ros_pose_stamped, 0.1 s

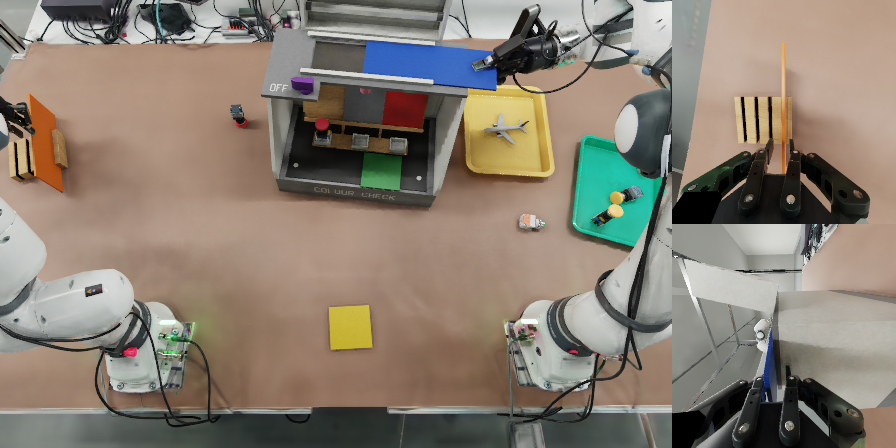R 538 -302 354, -29 96 -3, 0 -3 -100, 24. L 530 914 143, 1 1 -100, 33 -94 0, 26. Camera -88 16 1042, 35 1 -94, 0 -100 -1
right_pose: {position: {x: 0.5385, y: -0.3021, z: 0.3540}, orientation: {x: -0.711, y: -0.105, z: 0.106, w: 0.687}}
right_gripper: {position: 0.0236}
left_pose: {position: {x: 0.5303, y: 0.9140, z: 0.1433}, orientation: {x: -0.986, y: -0.169, z: -0.003, w: 0.003}}
left_gripper: {position: 0.0258}

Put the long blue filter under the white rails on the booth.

right_pose: {position: {x: 0.5365, y: -0.3061, z: 0.3605}, orientation: {x: -0.705, y: -0.109, z: 0.105, w: 0.693}}
right_gripper: {position: 0.0237}
